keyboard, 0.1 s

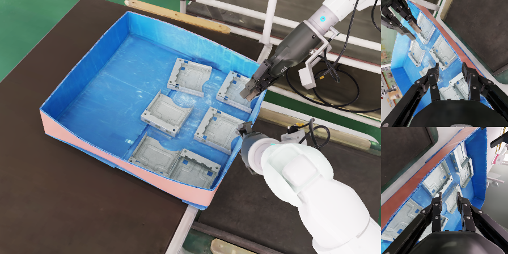R 155 864 788, -68 64 -36, -50 -76 -41, 29. L 128 854 621, -8 73 68, 20 68 -71, 48. Camera 1239, 0 79 62, 100 0 0

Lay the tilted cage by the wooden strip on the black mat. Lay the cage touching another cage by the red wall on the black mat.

R> a16 f3 w12 i8 q2 j1 x1 L> a12 f5 w3 k4 e3 j6 x1
